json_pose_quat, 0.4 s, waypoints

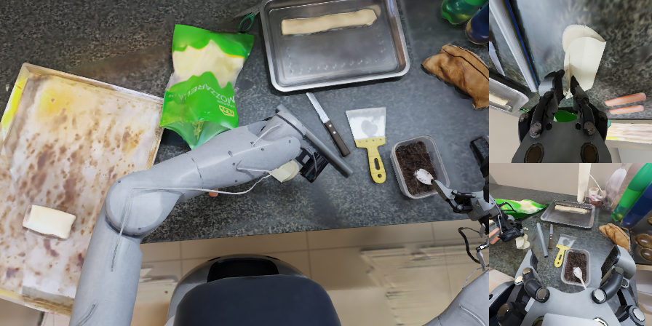R 359 -454 256, 90 35 -27, 36 -93 -1, 121. L 443 -92 48, 11 -9 -99, -76 63 -14, 9. Camera 234 2 1082, 17 0 -99, -2 -100 0
{"right": {"position": [0.359, -0.454, 0.256], "rotation": [0.116, -0.783, -0.144, -0.594], "gripper": 0.121}, "left": {"position": [0.443, -0.092, 0.048], "rotation": [0.029, -0.426, 0.902, -0.063], "gripper": 0.009}}

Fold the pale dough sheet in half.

{"left": {"position": [0.447, -0.094, 0.026], "rotation": [0.032, -0.426, 0.902, -0.066], "gripper": 0.007}}
